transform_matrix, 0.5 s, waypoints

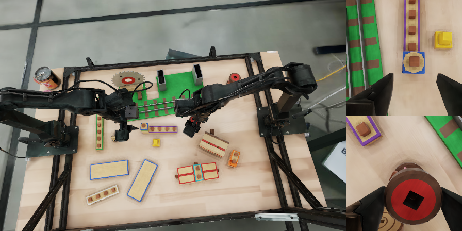R 20 -120 80, 8 11 -99, 82 -57 1, 52. L 23 126 105, -5 -48 -87, -100 9 0, 44. Camera -261 -15 890, 36 -2 -93, -9 -100 -2
right matrix: 0.567 0.819 0.084 0.020 0.812 -0.573 0.108 -0.120 0.137 0.006 -0.991 0.080; gripper: 0.052
left matrix: -0.079 -0.996 -0.046 0.023 -0.870 0.092 -0.484 0.126 0.486 0.002 -0.874 0.105; gripper: 0.044

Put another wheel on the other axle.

right matrix: 0.567 0.819 0.087 0.018 0.812 -0.573 0.109 -0.122 0.139 0.009 -0.990 0.072; gripper: 0.011
left matrix: -0.078 -0.996 -0.046 0.023 -0.870 0.090 -0.484 0.126 0.486 0.003 -0.874 0.105; gripper: 0.045
